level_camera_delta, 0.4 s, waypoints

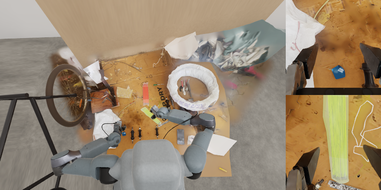R 113 1413 363, -19 97 18, 69 0 72, 68. L -211 1326 247, 2 85 53, 100 0 -4, 64. Camera 1518, 0 92 39, 100 0 0

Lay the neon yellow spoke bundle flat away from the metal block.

R489576512500500500499 L500500500500500500501
